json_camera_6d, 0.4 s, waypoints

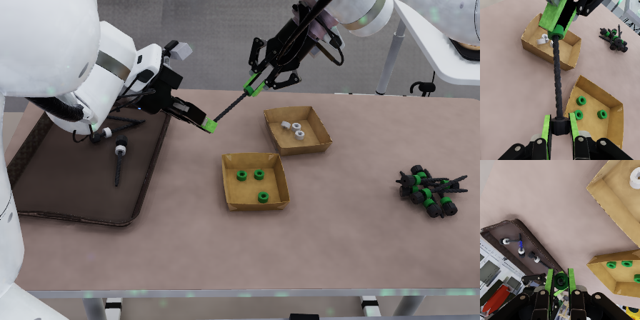R 29 -158 1018, -65 67 37, 69 72 -9, 21. L -70 -73 980, 74 41 54, 51 19 -84, 25. Camera 709, 8 -73 -67
{"right": {"position": [0.029, -0.158, 1.018], "rotation": [0.326, -0.196, 0.925, 0.690, 0.718, -0.091], "gripper": 0.021}, "left": {"position": [-0.070, -0.073, 0.980], "rotation": [0.446, -0.893, 0.066, 0.508, 0.191, -0.840], "gripper": 0.025}}

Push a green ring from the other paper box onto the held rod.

{"right": {"position": [-0.011, -0.121, 1.004], "rotation": [0.329, -0.198, 0.923, 0.690, 0.718, -0.092], "gripper": 0.000}, "left": {"position": [-0.070, -0.073, 0.980], "rotation": [0.447, -0.892, 0.065, 0.507, 0.192, -0.840], "gripper": 0.000}}
